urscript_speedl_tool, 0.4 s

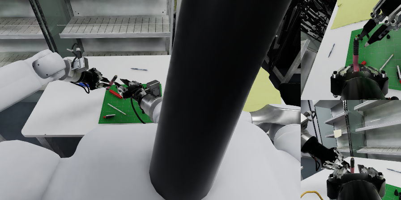R -150 528 630, -66 12 74, 75 13 65, 31. L -202 580 674, 48 72 50, 17 49 -86, 14. Camera 688, -2 71 70, 100 3 0

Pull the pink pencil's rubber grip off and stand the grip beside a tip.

speedl(in_tool([-0.001, 0.002, 0.057, -0.02, 0.00, 0.00]), a=5) # right
rq_move(255) # right
speedl(in_tool([0.000, 0.000, 0.000, 0.00, 0.00, 0.00]), a=5) # left
rq_move(255) # left
